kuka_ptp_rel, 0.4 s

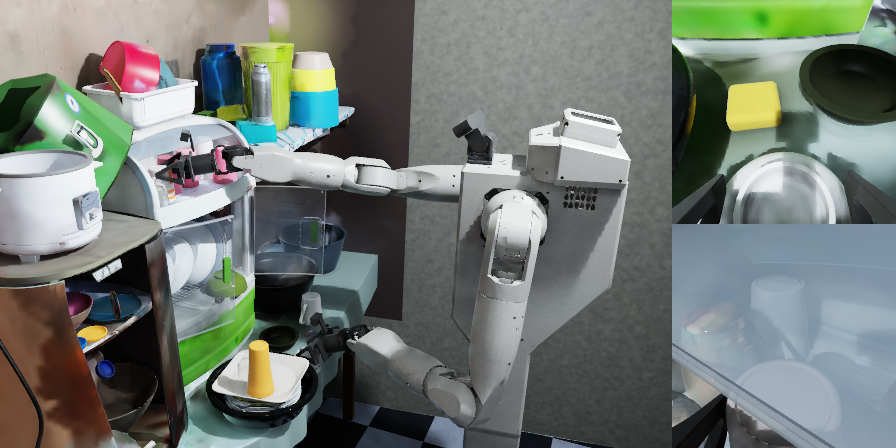R joints -87 -3 64 40 -68 -21 -8, 964 126 653, 89 43 -14, 43 -90 1, 66. L joints 4 13 -39 -92 26 18 -32, 592 -5 65, 90 -12 -42, -14 -99 0, 73. Torso joints -166. Base. Head -7 36. Camera 9 1618 1116, 27 -90 -34, -96 -28 0

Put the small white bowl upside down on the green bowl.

R: PTP_REL {A1 0.16, A2 0.09, A3 0.15, A4 -0.27, A5 0.15, A6 0.53, A7 0.08}
R: GRIP(50.2)
L: GRIP(73.0)
